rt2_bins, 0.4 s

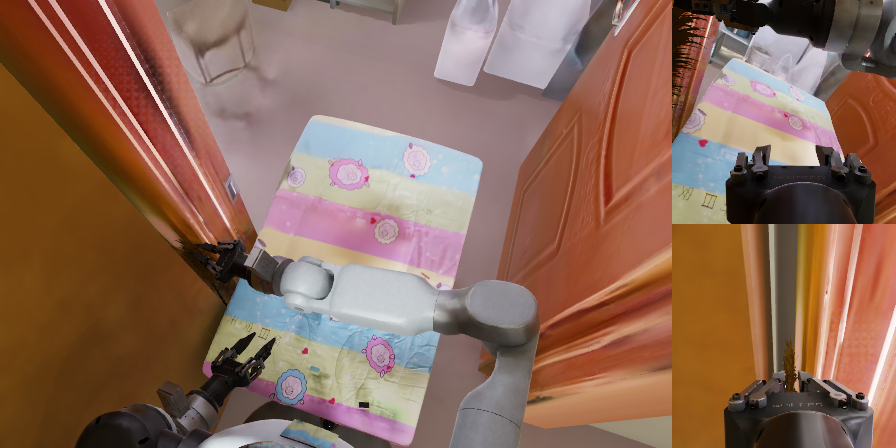R 350 370 295, 10 92 -39, 99 -10 1, 16. L 227 176 241, 87 -25 -42, -1 -87 49, 55. Camera 108 -29 1329, 35 12 -93, 32 -95 0

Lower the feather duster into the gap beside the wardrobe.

0 128 127 89 128 128 128 255 128 128 128 128 128 128 115
